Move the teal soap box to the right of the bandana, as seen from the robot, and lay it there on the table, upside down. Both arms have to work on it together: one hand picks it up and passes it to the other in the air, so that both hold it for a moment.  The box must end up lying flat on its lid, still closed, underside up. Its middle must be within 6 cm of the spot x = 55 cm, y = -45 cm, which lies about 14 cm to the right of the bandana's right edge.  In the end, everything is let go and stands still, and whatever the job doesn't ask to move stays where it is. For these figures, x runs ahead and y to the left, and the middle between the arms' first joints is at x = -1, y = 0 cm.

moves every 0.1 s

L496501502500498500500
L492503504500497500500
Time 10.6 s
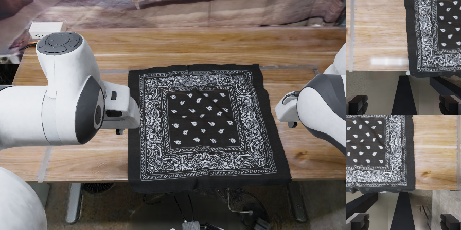C557 R583645337501600501600499503079e585561221 L456648333500600500600500502079e460560219

L477509511500491500500
L463515518500485500500
L445523527499478500500
L434530534498473500500
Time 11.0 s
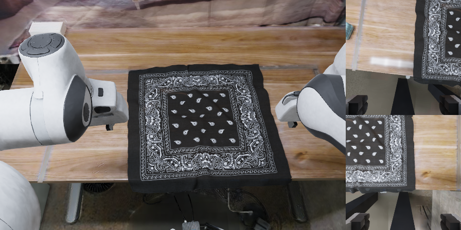C557 R583645337501600501600499503079e585561221 L450649335502600503599498513079e461559222

L427534538497471501500
L425537541496470501500
L425538542496470501500
L426539542496470502500
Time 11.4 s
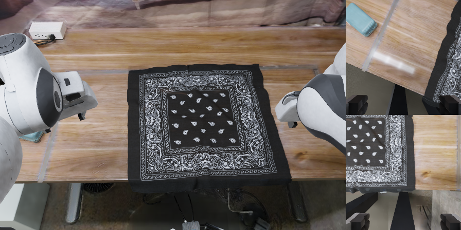C557 R583645337501600501600499503079e585561221 L427658346502600503589496544079e459554243

L427540541496471502500
L427541541496471501500
L428542540497471501500
L428543540498470500500
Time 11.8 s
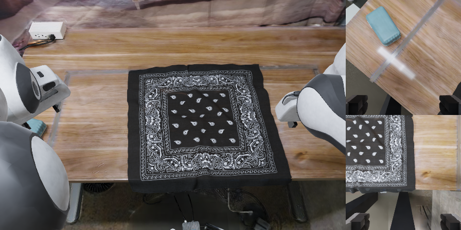C557 R583645337501600501600499503079e585561221 L406668355500600502573498568079e451555265

L430545540498469500500
L431547540498469499500
L434551539499469499500
L435554539499469499500
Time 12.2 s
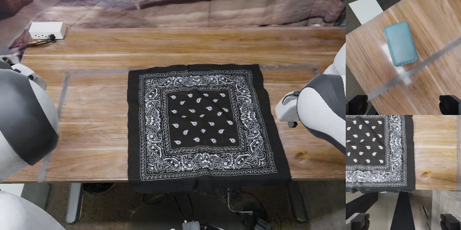C557 R583645337501600501600499503079e585561221 L387680364500600501550499587079e443562284

L441558535499473500500
L445560532499477500500
L458557526500484500500
L469553520500489500500
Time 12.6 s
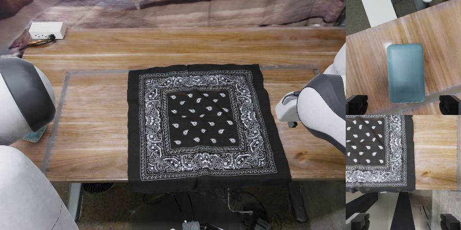C557 R583645337501600501600499503079e585561221 L373695371500600500532500595079e434574299

L481540514500493500500
L490528510500495499500
L495515508501497499500
L497507506501497499500
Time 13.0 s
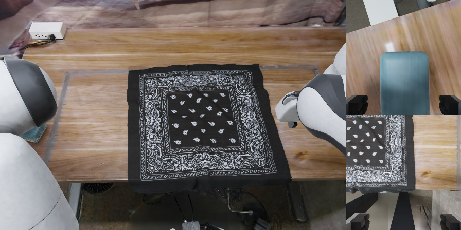C557 R583645337501600501600499503079e585561221 L369703373500600499529501596079e431580305

L498504504502497499500
L499504503502497499500
L499504502501497499500
L499505502501497499500
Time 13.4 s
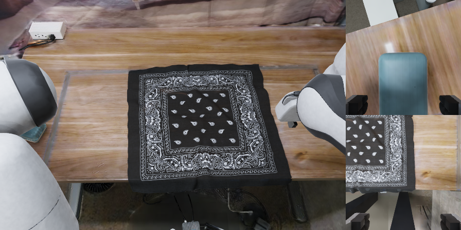C557 R583645337501600501600499503079e585561221 L369703374500600500528500596079e431580305

L499505502
L499504502
L499504502
L499502502
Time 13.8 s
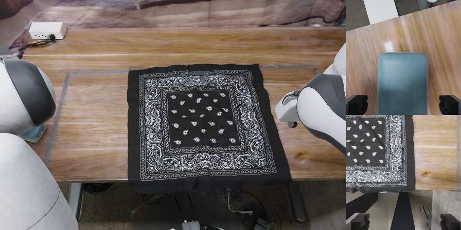C557 R583645337501600501600499503079e585561221 L369704374500600501527499596079e431581305

hold
hold
hold
hold
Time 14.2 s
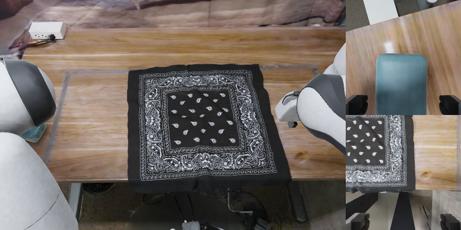C557 R583645337501600501600499503079e585561221 L369704375500600501527499596079e430581305

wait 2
L501501499
L501502500
L501505500
L502509500
L502511500
L502512499
L501511499
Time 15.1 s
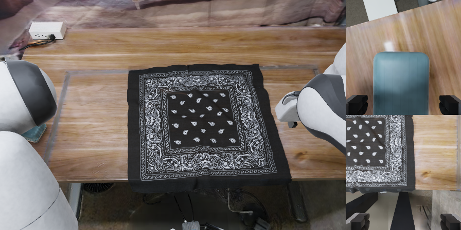C557 R583645337501600501600499503079e585561221 L370707375500600500526500596079e430582306

L501509499
L500508500
L500508500
L500508500
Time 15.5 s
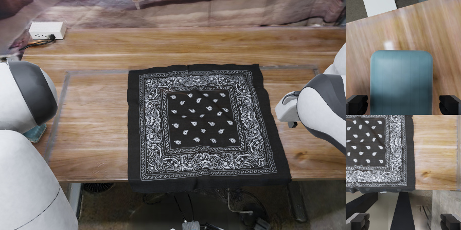C557 R583645337501600501600499503079e585561221 L370709374500600500526500596079e430583307

L500507500
L501506498
L501505497
L501503497
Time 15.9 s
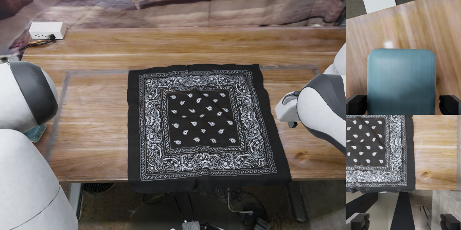C557 R583645337501600501600499503079e585561221 L370711374500600500526500597079e429584308

L501502497
L501501498
L501500498
L501500498
L501500497
L501500497
L501500497
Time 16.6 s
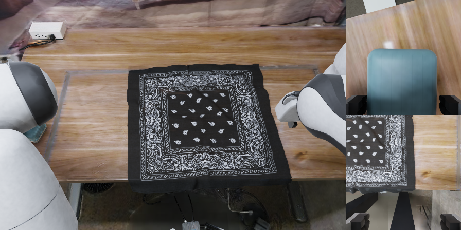C557 R583645337501600501600499503079e585561221 L370711374500600500526500597079e429584308

L501500498
L501499498
hold
hold
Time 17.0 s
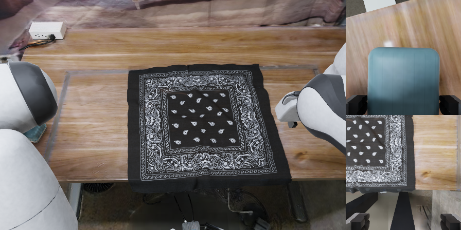C557 R583645337501600501600499503079e585561221 L370711374500600500526500597079e429584308

hold
hold
hold
hold
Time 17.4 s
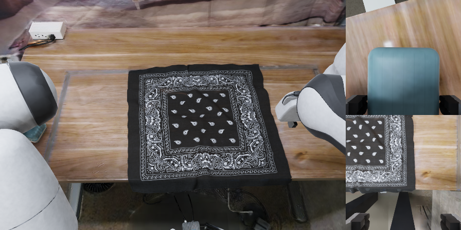C557 R583645337501600501600499503079e585561221 L370711374500600501527499596079e429584308

hold
hold
hold
hold
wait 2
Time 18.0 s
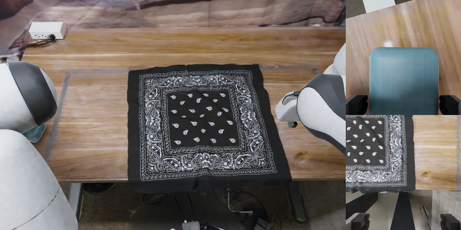C557 R583645337501600501600499503079e585561221 L370711373500600501527499596079e429584307

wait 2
L500501501500500500494
L500501501500500500494
L500501501500500500489
L500501501500500500494
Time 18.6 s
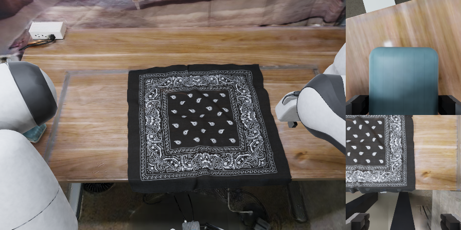C557 R583645337501600501600499503079e585561221 L370711373500600501527499596073e429584307

L500501501500500500494
L500501501500500500494
L500501501500500500504
R499501501500500501500 L500496501
R498502503500500503500 L501491501
R494504508500500507500 L510475500
R490507513500500512500 L519460500500501499500
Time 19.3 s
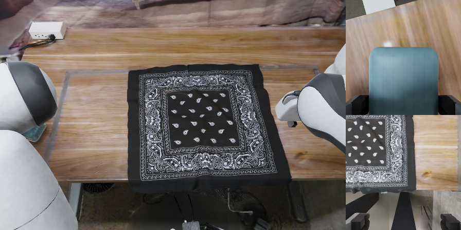C557 R583645338499600502600501502079e586561221 L371709374500600501527499596073e430582306

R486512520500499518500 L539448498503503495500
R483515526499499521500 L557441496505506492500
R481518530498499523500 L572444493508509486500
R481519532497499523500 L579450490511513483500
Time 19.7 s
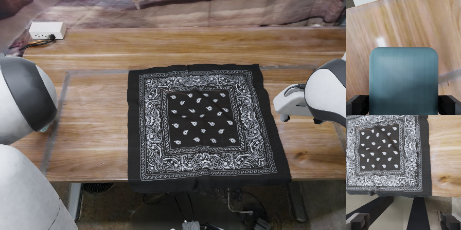C557 R578648342478598502598522502079e589559227 L385694377509599509532489594065e436573298

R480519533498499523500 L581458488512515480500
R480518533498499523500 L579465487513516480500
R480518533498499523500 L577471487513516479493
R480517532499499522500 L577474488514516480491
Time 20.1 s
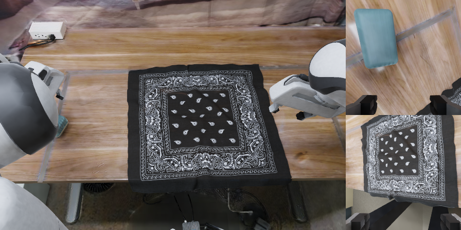C557 R572651350455589501589545502079e592555239 L410684376532592521542466584055e441564287

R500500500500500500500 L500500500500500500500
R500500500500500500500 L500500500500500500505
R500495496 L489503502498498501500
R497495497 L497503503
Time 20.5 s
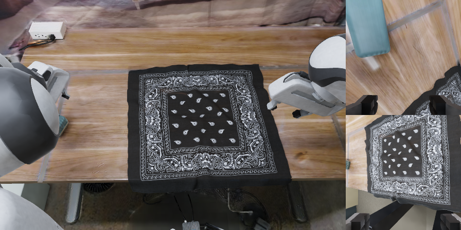C557 R572652352453588500588547502079e593555243 L413682375534591524543463582056e443562284

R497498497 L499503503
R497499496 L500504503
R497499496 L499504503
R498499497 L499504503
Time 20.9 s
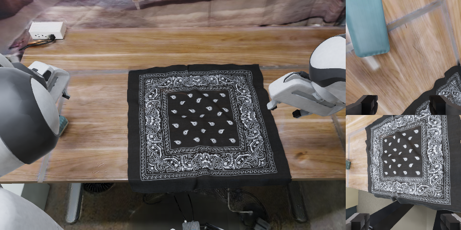C557 R571652351453588500588547502079e593555243 L414682375534591523543463582056e443562285

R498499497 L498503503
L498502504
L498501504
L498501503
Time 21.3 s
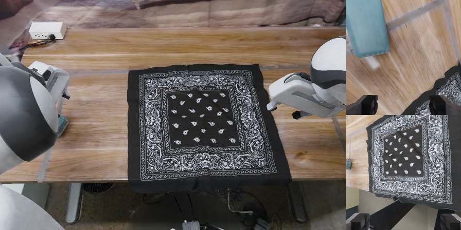C557 R571652350452588500588548502079e594555242 L413683376535591523542463582056e442563286

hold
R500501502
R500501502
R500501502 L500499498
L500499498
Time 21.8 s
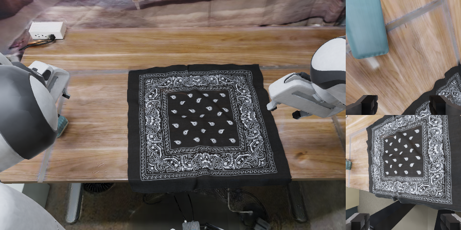C557 R571652350452588501588548502079e594555241 L413683376536591523543463582056e441563286

L496499499499499502522
L492498500498498503522
L477500502495496507512
L463502505492493511500
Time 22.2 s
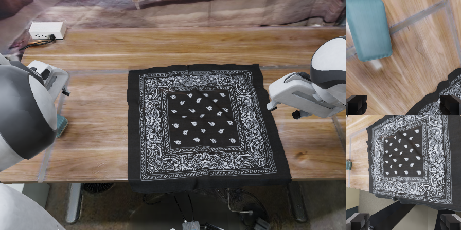C557 R571652350452588501588548502079e594555241 L410683376532593520544467584078e441564287

L448514508489490515500
L441526512487489518500
L449543513486488519500
L460555515487489520500
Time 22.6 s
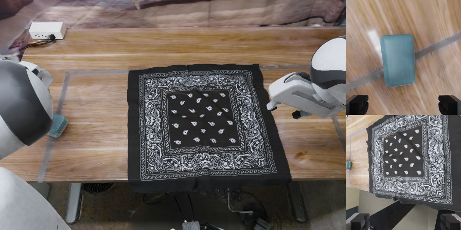C557 R571652350452588501588548502079e594555241 L393689375515599507539487591077e438568292

L477556514490491517500
L488551513493494513500
L495535511497496509500
L496520509499497506500
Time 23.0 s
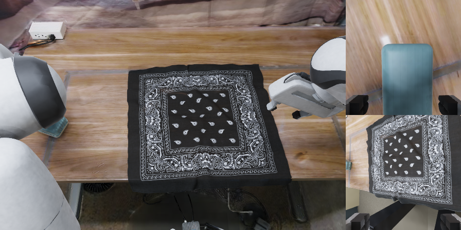C557 R571652350452588501588548502079e594555242 L390704377505600499534500594077e436577303

L496506507501498505500
L496499505502499504500
L497496505502499504500
L498496504502499503500
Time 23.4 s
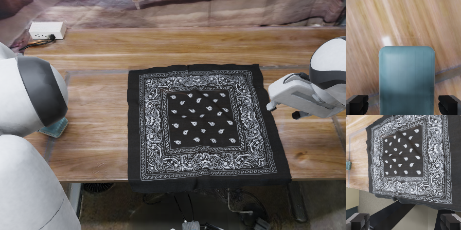C557 R571652350452588500588548501079e594555242 L389706378504600498534500594077e436578305

L499497504501499503500
L499497504501499503500
L500497503501499503500
L501498502
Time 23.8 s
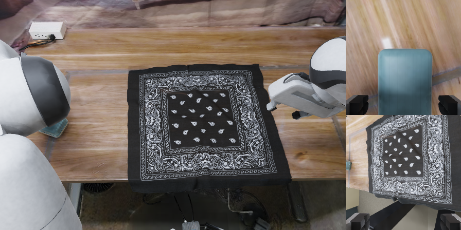C557 R571652351452588501588548501079e594555242 L389705379502600499533500594077e437578305

hold
hold
L499500497
L499501497
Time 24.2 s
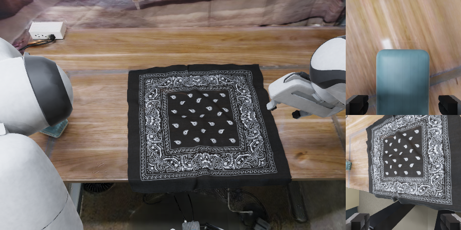C557 R571652351452588501588548501079e594555242 L389705379501600499533500595077e438578306

L500501497
L501501498
L501501498
hold
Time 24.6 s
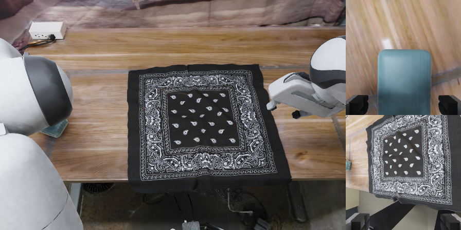C557 R571652351452588501588548501079e594555242 L389705379501600499533501595077e438578306

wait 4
L500500502
L500501503
L499503505501501500500
L499505506
L499507506502501500500
L499509505
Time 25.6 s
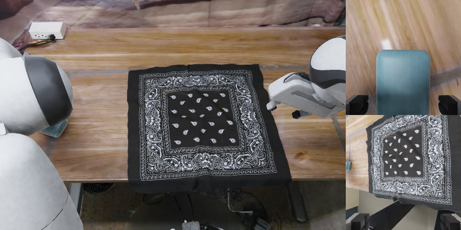C557 R571652351452588501588548502079e594555242 L389705379500600500533500594077e437578306

L499510504
L499510503
L499510503
L499511503
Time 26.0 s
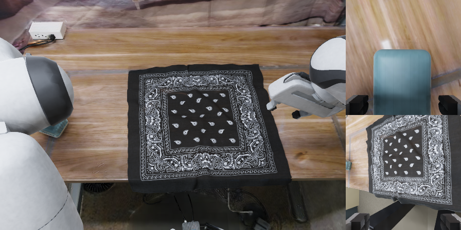C557 R571652351452588501588548502079e594555242 L389707379500600500533500594077e437579307

L499511503
L499511502
L500510500
L500509499
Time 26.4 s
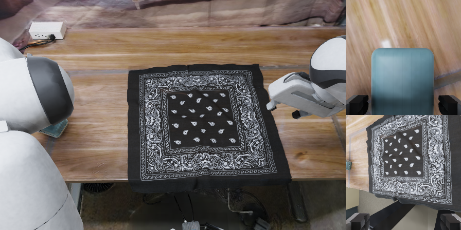C557 R571652351452588500588548502079e594555242 L389709379499600500533500594077e437580307

L500507499
L500505500
L500504501
L500503502
L500503502
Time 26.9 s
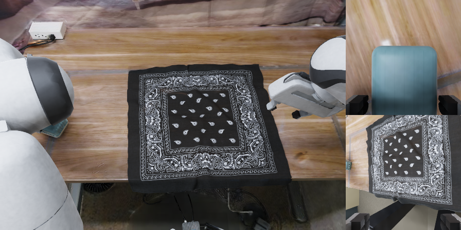C557 R571652351452588500588548502079e594555242 L389710378499600500533500594077e437580307

L499503501
L499503501
L499502501
L500502502
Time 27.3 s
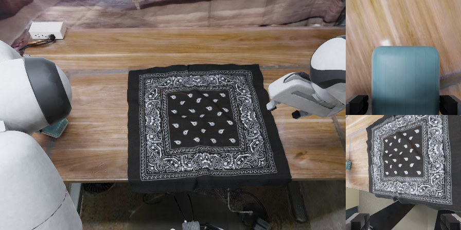C557 R571652351452588500588548502079e594555242 L389710378500600501533499594077e436580307

L500501503
L500500503
L500500502
L499499502
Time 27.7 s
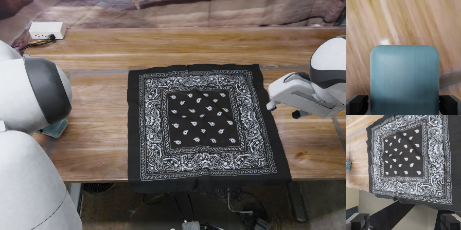C557 R571652351452588500588548502079e594555242 L389711378501600501533499594077e436580307

L499500502
hold
hold
hold
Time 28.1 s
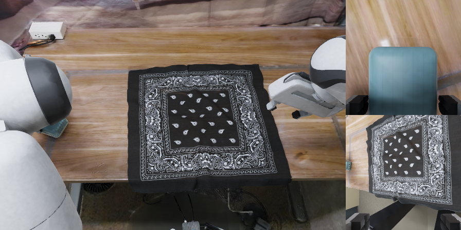C557 R571652351452588500588548502079e594555242 L389711379501600501533499594077e436581308

hold
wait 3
L501499500500500500494
L501499500500500500494
L501499500500500500489
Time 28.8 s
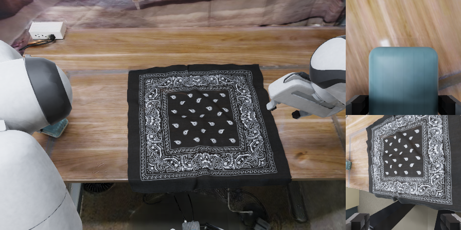C557 R571652351452588500588548502079e594555242 L389711379501600501533499594073e436581308

L501499499500500500489
L501499499500500500494
L501499499500500500494
L501499499500500500494
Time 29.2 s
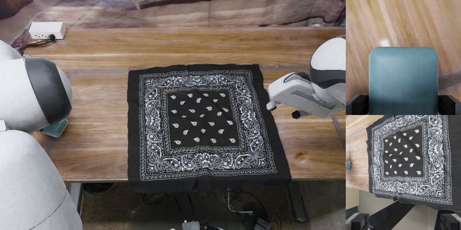C557 R571652351452588500588548502079e594555242 L389711379501600501533499594073e436581308

L501499499500500500504
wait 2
R500501501 L501496499
R499501502500500502500 L501494499
R497503506500500505500 L504482499
R495505509500500508500 L508471499
R494508514500500511500 L521457497501501498500
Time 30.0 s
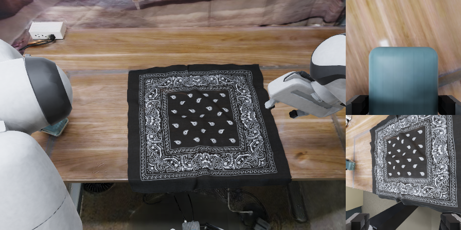C557 R569652352447585501585553502079e593555244 L390708380501600502534498594073e437579306

R492510517499499513500 L532447494502502496500
R491511519499499514500 L548444489506506490500
R489512520499499514500 L561445486509509485500
R489512521499499514500 L569451483512513481500
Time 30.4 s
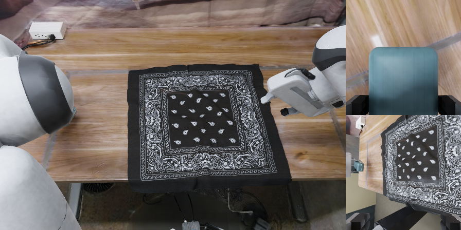C557 R566655357435576501576565501079e593554253 L403694382511599509539487591073e441571298

R488512520499499514500 L571456480513515479500
R488511520499499514500 L569461479514515479500
R488511519499499514500 L568465480514515479500
R488510519499499514500 L569469481514515480500
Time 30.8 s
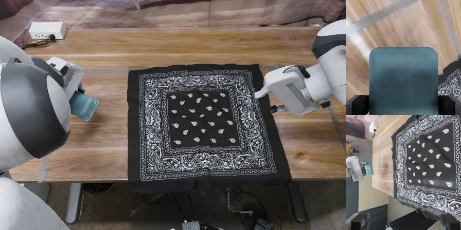C557 R562657362424565500565576501079e590554265 L425684381536591521546463580073e445564288

R487510518499499513500 L570471482514516480500
R487510518499499513500 L570474483514516480500
R486510517499499513500 L570475483514516480500
R485509516499499514500 L569477484514515479500
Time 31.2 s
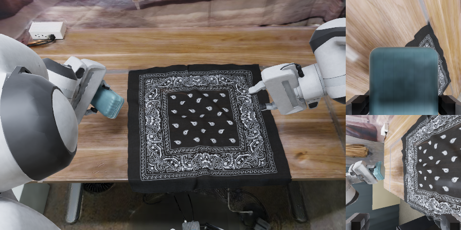C557 R557659366415552499552585501079e587556275 L448677379559576527548440564073e449560283

R485509516499499514500 L569478484514515479500
R484509515499499514500 L569479484514515479500
R484509514499499514500 L569480485514515480500
R484508512500499514500 L570482485514515480500
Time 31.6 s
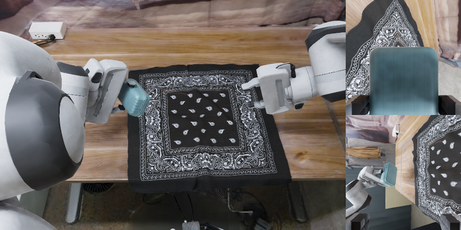C557 R551661371407537499537593500079e583560285 L470671378578556528540421546073e451560282

R484507511500499514500 L571483486514515480500
R483506510499499514500 L572486486514516479500
R482505509499499514500 L573489488514516479500
R481504508499499514500 L573493489514516479500
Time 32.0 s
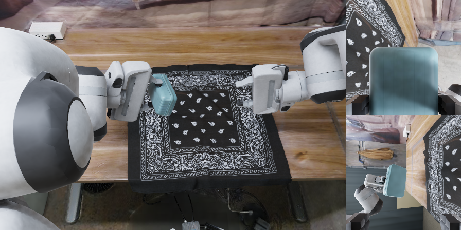C557 R545663373403522499522597500079e580564294 L492665375592533522528407525073e453560284

R480504507499499514500 L573495491514516478500
R481503505499499513500 L569497494513515479500
R481502503499499512500 L566497498512515479500
R484501502499499510500 L555499501510513482500
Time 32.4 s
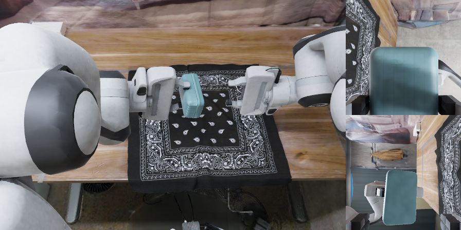C557 R539664375400508499508600499079e579568300 L513663372599512511511401507073e453564291

R487499500499499509500 L547500503508511485500
R492498500500499506500 L532501504505508489500
R496498499500499504500 L521501503502506492500
R499498499 L511500502501504495500
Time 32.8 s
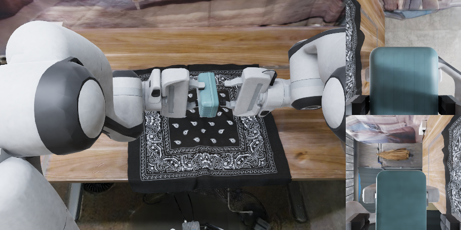C557 R536664375400502498502600500079e578570303 L523663373600501504501400499073e453569298

R500497499 L505500501500502497500
R500497499 L502499500
R500498499 L502499499
R500498499 L502499499499502498500
